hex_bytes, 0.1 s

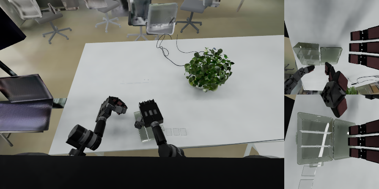R -17 836 380, -85 46 27, 48 43 76, 59, tips -24 91 162, -23 149 176, -29 173 153, -26 193 126. L -134 797 434, 79 -12 60, 21 -86 -46, 59, tips -23 -98 157, -25 -155 168, -29 -180 146, -28 -198 118. Base. Camera 948, -2 82 57, 100 2 0

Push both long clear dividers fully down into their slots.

801806804800800800815800800800800800800800800800800800800800800800800800800857800800800800800800800800800800800800800800800
